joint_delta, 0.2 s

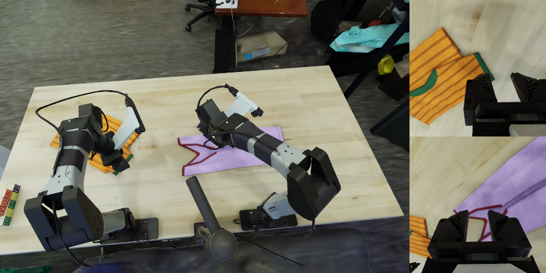R joints 36 83 60 -39 11 72, 313 -62 98, 49 12 -86, -53 -75 -40, 38. L joints 9 78 62 -69 9 78, 242 256 104, 12 -15 -98, -93 -36 -6, 42. Camera -112 -20 851, 48 -3 -87, -8 -100 -1

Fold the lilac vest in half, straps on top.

R518559586446492439501 L573490543471453564499
